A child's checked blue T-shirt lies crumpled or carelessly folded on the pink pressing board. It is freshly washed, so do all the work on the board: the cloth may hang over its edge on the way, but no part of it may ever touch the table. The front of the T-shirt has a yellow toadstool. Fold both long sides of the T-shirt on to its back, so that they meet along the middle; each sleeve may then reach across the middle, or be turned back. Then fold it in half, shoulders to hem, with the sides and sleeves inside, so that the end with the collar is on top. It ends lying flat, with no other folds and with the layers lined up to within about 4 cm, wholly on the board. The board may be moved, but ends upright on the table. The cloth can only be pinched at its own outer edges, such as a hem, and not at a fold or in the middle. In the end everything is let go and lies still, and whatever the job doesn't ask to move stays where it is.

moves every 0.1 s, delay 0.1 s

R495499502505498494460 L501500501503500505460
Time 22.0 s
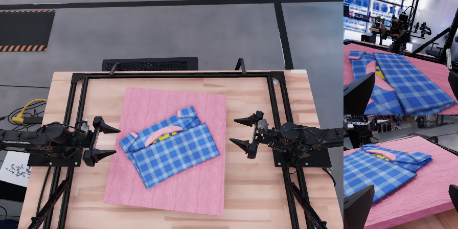C566 R550727334407520529532514594080 L447716319600499496495477403080

R489498505511496489460 L503501503506500509460
R491498504509496492460 L502499503505500506460
R492498503509496492477 L502501503505500507478
R490499504511496489489 L502502503506500510490
R492498504509496492500 L502500502504500507500
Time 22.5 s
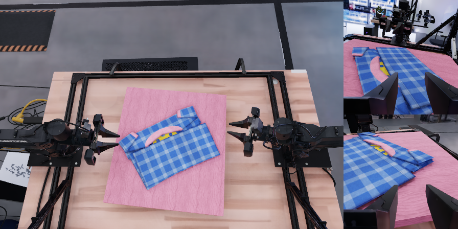C566 R546726336409531528527493596027 L448715320599513496498486401028

R492499503508496491500 L502501502504500508500
R489499505510496488500 L503501503506499510500
R491498503509496492500 L502501503505500507500
R492499504509496491500 L502501503505500507500
R490499505511495488500 L502502504506500510500
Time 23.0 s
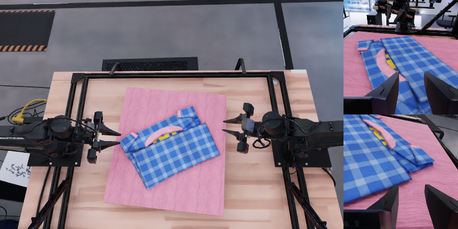C566 R542727337413541527519478596027 L449716321597524498499493400027

R492497504509496492500 L502500502504500507500
R493500503508496491500 L502501503505500507500
R490500505509494489500 L502502503505501510500
R492499505508495492500 L501500502504500507500
R492500504507494491500 L502501503504501508500
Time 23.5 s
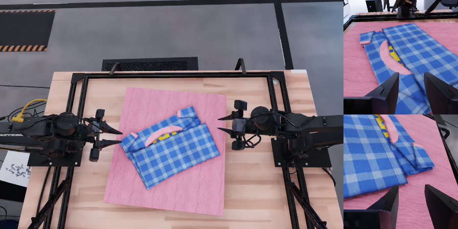C566 R537726339419553526503459591027 L450716322592539500498503400027

R489499504508493489500 L503503502505502510500
R492499504507494491500 L502502504504501507500
R491500503506493491500 L502502502504502508500
R489500504508492489500 L502503504505502511500
R492500504507493491500 L501502502504502508500
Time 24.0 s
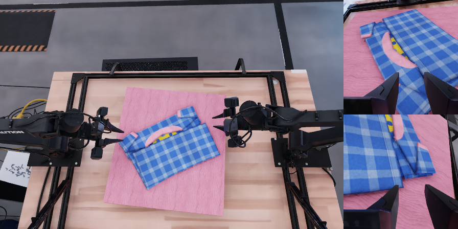C566 R532726341426563524485450585027 L451717323585553501495511401027

R492501504507494491500 L501503502504502508500
R489500505508492489500 L502503504505502510500
R491499504506493491500 L502501503504501508500
R492500504506493491500 L502502503504501508500
R490500505507492489500 L502503503504502510500
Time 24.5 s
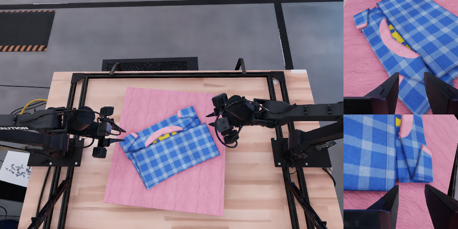C566 R528726343434571524469445578027 L452719324576564502490516402027

R492500504506493492500 L502502503503502508500
R492500504504492492500 L502503503503503508500
R489501505505490489500 L502504504504503510500
R491500504504491491500 L502502503503503508500
R492501504504491492500 L502502503503503509500
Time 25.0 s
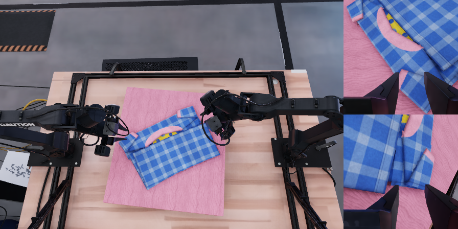C566 R523727345443579521449446566027 L453721326566575504482520404027

R489501505504489490500 L502503503503504511500
R491501504504491491500 L502503502503504508500
R491501504503491491500 L501504503503504509500
R489502505504489490500 L502504504503504511500
R491501504503491492500 L501503503502503509500
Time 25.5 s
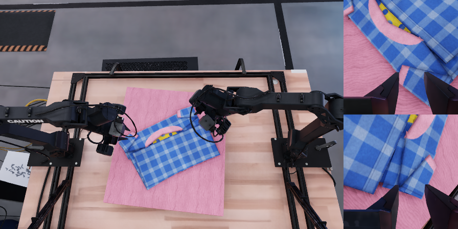C566 R518727348453586517431452554027 L454722327553585504473521406027

R492501504503491492500 L502504503502503508500
R490501505503489490500 L503504504503504510500
R490501504503490492500 L502503503503503509500
R491502504501490492500 L501504503502504509500
R490502505501489491500 L501505504501504510500
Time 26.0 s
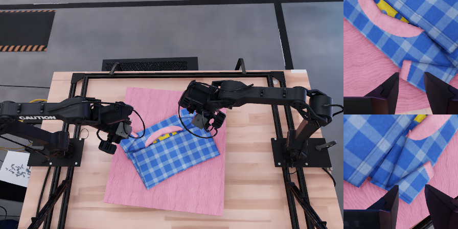C566 R513728350464592514416461538027 L455724328538592505463520409027

R491502504501489492500 L501505504501504509500
R492502504500491493500 L502504503500504508500
R492503504499491494500 L502504502500503508500
R492501503499491494500 L501504502500503507500
R493502503500492495500 L501503502501503506500
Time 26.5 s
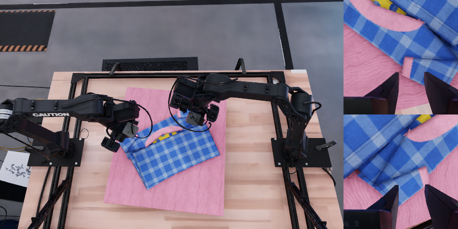C566 R509729352473596508407472524027 L456726330526597504455515412027

R494502503500493495500 L501503502501503506500
R495501503500494495500 L502502502500503506500
R495501502499494496500 L501503502500502505500
R496501502499494496500 L501503502500502505500
R496501502499495497500 L500503502500502505500
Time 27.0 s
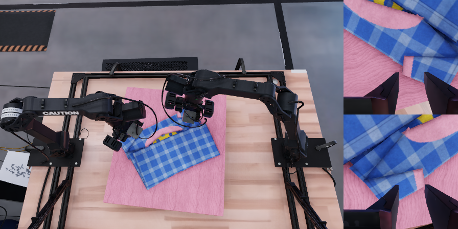C566 R506730353481598504403481512027 L457728331516599503449511415027

R496500502500495497500 L501502502500502504500
R497500502500497498500 L501501501
R497500501500496498500 L501502501500501503500
R497502501500496497500 L501502502500502504500
R496501502500496497500 L500502502501502504500
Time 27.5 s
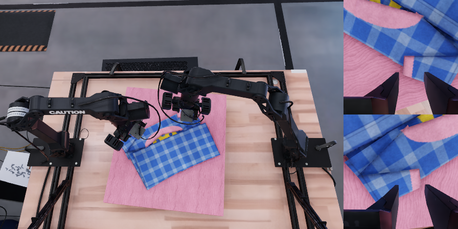C566 R504731354485599503401485505027 L457729331510600502446507416027

R496501503500496498500 L500502501501502504500
R496501502499495498500 L501502502500501504500
R496501502500495497500 L501503502500502504500
R497501503500495497500 L501502501500502504500
R497501502500496498500 L500502501500501503500
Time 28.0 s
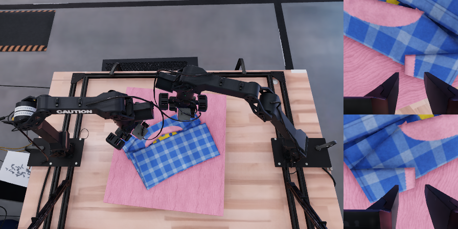C566 R502731355490599501401490498027 L457730332503600503442504419027

R498500501 L500501501
hold
hold
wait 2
R499503500 L500504501
R499507501500498500500 L500507501
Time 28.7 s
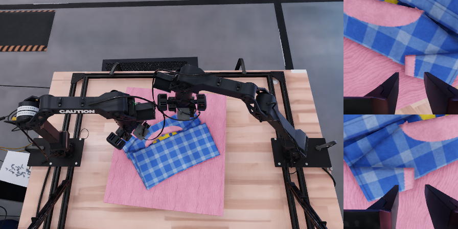C566 R502732355490600501401490496027 L457731332502600503442503419027

R499508502501497500500 L500507500
R499508502 L500507501
R499506501501498500500 L499507500
R499505501 L500506501
R499505501500498500500 L500505500
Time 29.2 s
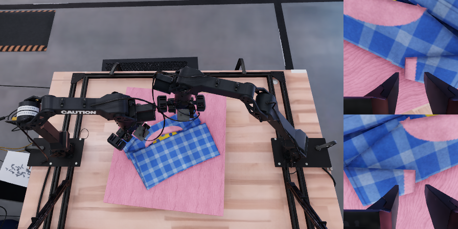C566 R501735355490600501401491492027 L457734332502600503442503419027

R499505500 L500505500
R499505501501498499500 L500505500
R499505502 L500505500
R500504501 L500504500
R500502500 L499504500
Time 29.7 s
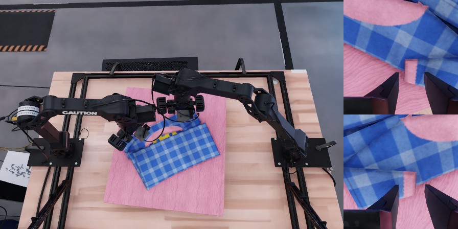C566 R501737356491600502401491490027 L457736332502600503442503419027

R500504500 L500504500
R500505500 L500504500
R500506500 L500505500
R501506500 L500505500
R501506501 L499505500
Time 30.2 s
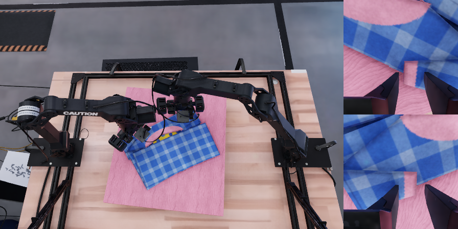C566 R500738356490599502401490490027 L457738332502600503442504419027

R501505500 L499503500
R501504500
R502504500
R502505499
R501504500
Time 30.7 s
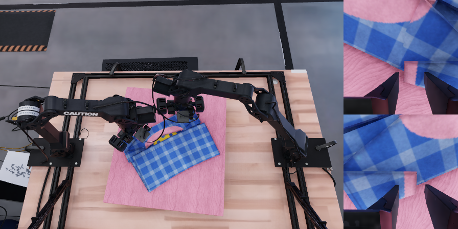C566 R500739356490599503401490490026 L457739332502600503442504419027

R502505500
R502504500
R501504500
R502498500 L500497500
R501490500 L500493500
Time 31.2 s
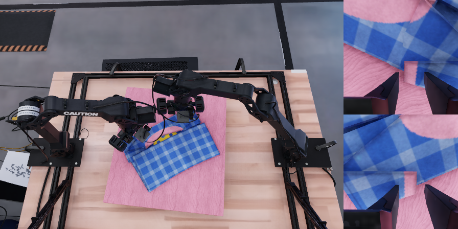C566 R500739356490599503401490490026 L457739332502600503442503419027

R501493500 L499495500
R500496500 L500497500
R500501501500500500474 L500499500500499500474
R500500500500499500474 L500499500501499500474
R500501500500500500486 L501499500500499499486
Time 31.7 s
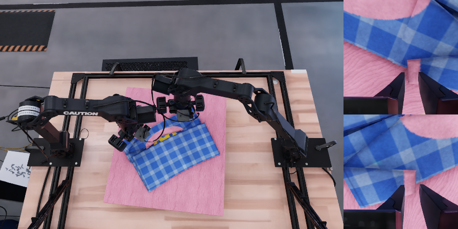C566 R501737356491600502401491489011 L457737332501600503443503418012

R500499500500500500490 L500500500500500500489
R500500500500500500490 L500500500500500500490
R500501501500500500490 L500500500500500500490
hold
hold
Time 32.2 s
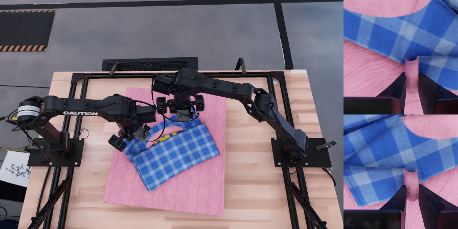C566 R501737356491600502401491489011 L457737332501600503443503418012

hold
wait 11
R501495500500506505490 L501495500500496495490
R501489500501513510490 L502490500499492489490
R502487500501517512490 L501487500498490487490
R502488500501517512490 L502487501498489486490
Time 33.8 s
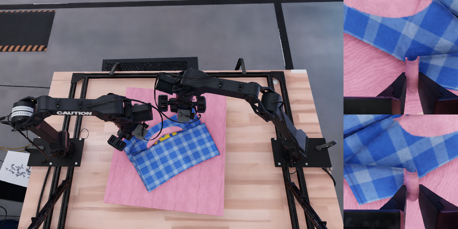C566 R501734356483598504401483500011 L457735333510599503449508415012

R502488500500517512490 L502487501499490487490
R501488500500517512490 L501487501499490487490
R503488500500516512490 L502486502499490487490
R503488500499516512490 L502488502498490487490
R504488499497515513490 L503488502498492487490
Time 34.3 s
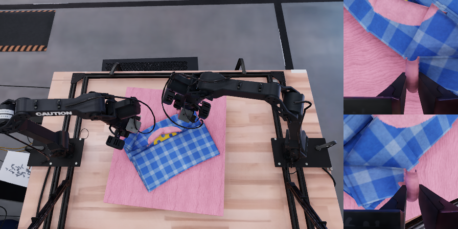C566 R501728355465593513411463527011 L458728333532595505467516407012

R505486499496515514490 L503487504498492486490
R506487499496514514490 L503487504498492487490
R506488499495514514490 L503486504498492486490
R506488500495514515490 L503487504498493487490
R505487500495514515490 L503487504499493487490
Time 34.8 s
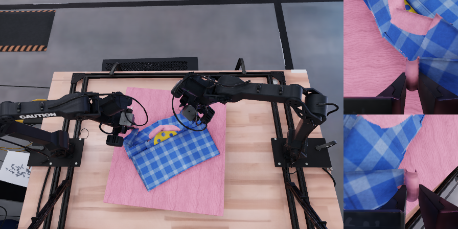C566 R504721355446582519435445552011 L460721335554584508486518403012

R506487500495514514490 L503486505499492487490
R506487500495514514490 L503486505498492486490
R507487500495514514490 L503486505498493486490
R506487500495514515490 L503486504498493486490
R506487499495514515490 L503487504498492487490
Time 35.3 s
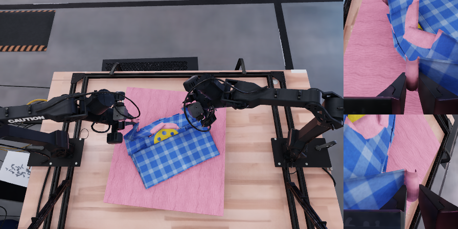C566 R507714355433568528465437569011 L462714337571569513502516401012

R506488500495514514490 L503486505498492487490
R507487500495514514490 L503486505498493487490
R507486501495513515490 L503486506499493486490
R508485501494511516490 L504484508499494486490
R508483502493510516490 L504483510499494487490
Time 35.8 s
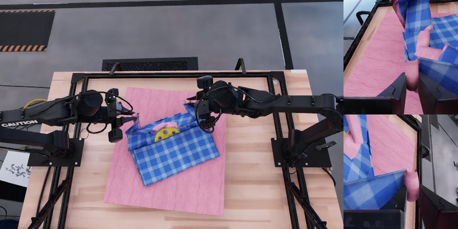C566 R509708355425554538495438578011 L463708340582554521517512402012

R510482502492509516490 L504480513500495487490
R510480503492508518490 L505480514500496487490
R510481503492507518490 L505479515500497487490
R510481504492507517490 L506479514500497487490
R510481504492507517490 L505481514500497487490
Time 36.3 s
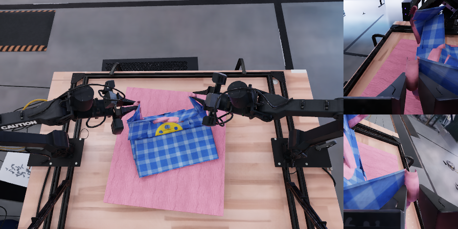C566 R514698356418536544524451584011 L466698347590535527526507404012

R511482505492508518490 L505480514500496487490
R511480504492507518490 L505479514500496487490
R511480505492507517490 L506479515499497487490
R511476509492506517490 L506476522500497487490
R512473513492506517490 L507472527501498488490
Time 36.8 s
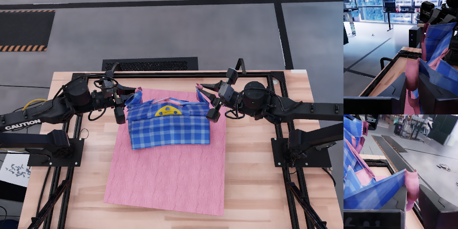C566 R519687359416515552548476584011 L469686356594512533534499406012

R514467518492504518490 L508466535501498488490
R514465521493503517490 L510463540501499488490
R518462523494502515490 L505461541501499490490
R520461522494502514490 L500461540501499491490
R527461520496501509490 L488461534501500494490
